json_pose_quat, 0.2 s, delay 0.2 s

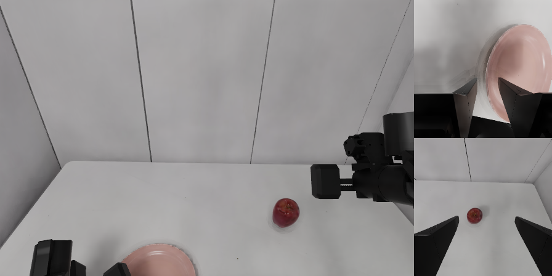R 353 -249 276, 77 0 -63, 1 -100 1, 86. L 216 241 34, 43 -24 -87, 43 -79 43, 31. Camera -27 49 617, 84 -2 -54, -1 -100 3
{"right": {"position": [0.353, -0.249, 0.276], "rotation": [0.005, 0.903, 0.008, 0.429], "gripper": 0.086}, "left": {"position": [0.216, 0.241, 0.034], "rotation": [0.179, 0.929, 0.268, 0.180], "gripper": 0.031}}

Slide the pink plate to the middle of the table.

{"left": {"position": [0.221, 0.239, 0.025], "rotation": [0.180, 0.929, 0.268, 0.180], "gripper": 0.000}}
